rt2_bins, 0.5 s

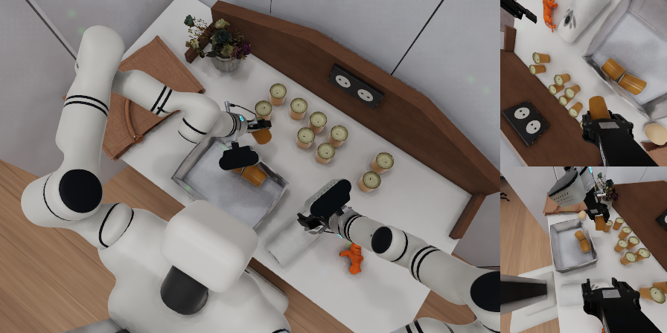R 288 -92 176, 11 43 -89, 97 -25 0, 59. L 399 154 139, 49 -12 -86, -58 70 -43, 51. Camera 76 -66 1118, 22 17 -96, 59 -81 -1

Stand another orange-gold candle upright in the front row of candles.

0 128 128 128 128 128 128 6 169 112 112 186 107 81 104
